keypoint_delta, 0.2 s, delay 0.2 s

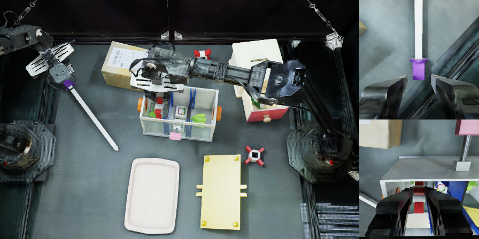R -57 952 451, 2 100 -1, 99 -2 -12, 18. L -388 1006 562, 8 99 -10, -79 0 -62, 38. Camera 1066, 0 93 37, 100 0 0

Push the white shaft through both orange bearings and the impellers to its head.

R501489499513499500478501504 L500500500503500502496500497
